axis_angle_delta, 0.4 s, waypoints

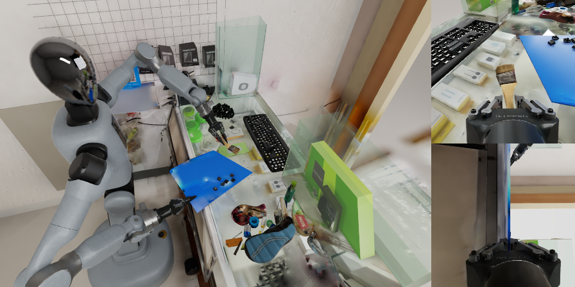R 347 -220 2, 97 26 0, 0 0 100, 4. L 589 72 13, 35 -68 -64, -90 -44 -2, 23. Camera 255 -861 983, 20 68 -70, 96 -28 0

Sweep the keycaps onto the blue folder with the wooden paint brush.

right position: 0.0 0.1 0.1; rotation: 0.36 -0.45 0.81 0.1; gripper: 3.1
left position: 0.0 0.0 0.0; rotation: 0.75 -0.08 -0.66 0.1; gripper: 4.6
